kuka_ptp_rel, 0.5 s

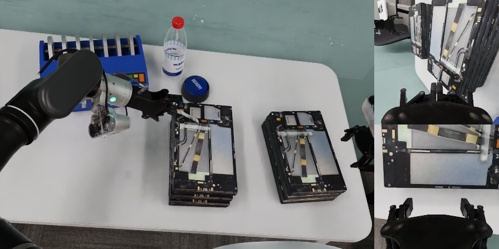R joints 109 65 -127 -83 24 7 67, 419 -366 114, -1 21 -98, 100 5 0, 69. L joints -72 50 84 -76 53 -56 11, 487 103 196, 10 -82 -57, -6 57 -82, 1. Camera -4 206 932, 52 -15 -84, -7 -99 13

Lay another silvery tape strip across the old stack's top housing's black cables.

R: GRIP(69.6)
L: PTP_REL {A1 -4.01, A2 -9.83, A3 4.58, A4 11.18, A5 16.11, A6 -5.77, A7 19.13}
L: GRIP(0.0)
